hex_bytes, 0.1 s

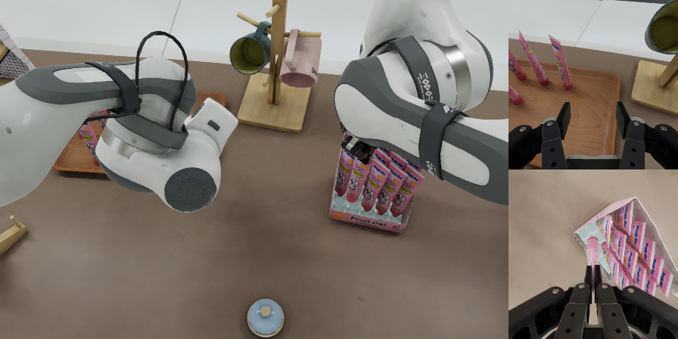R 193 654 485, 2 100 1, 75 -2 66, 5. L -131 702 618, -12 53 84, 99 1 14, 58. Camera 851, -1 82 57, 100 1 0

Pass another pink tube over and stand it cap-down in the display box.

80080581C800800800FEF8077C98628258077ED55A
